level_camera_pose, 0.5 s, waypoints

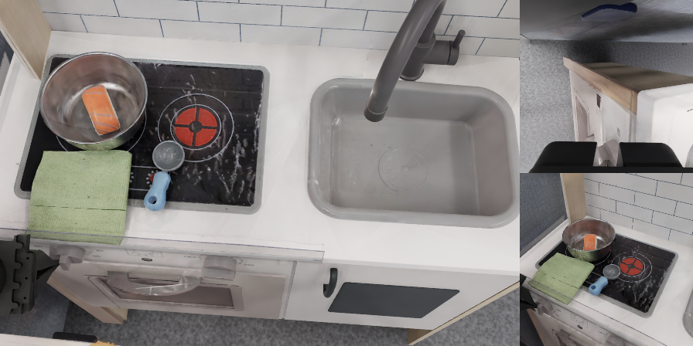R -239 650 173, -4 91 41, 8 -41 91, 0. Camera 675, 0 91 40, 100 0 0
R440662293496591541508459591000

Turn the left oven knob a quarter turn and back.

R446663293500591542508458590000
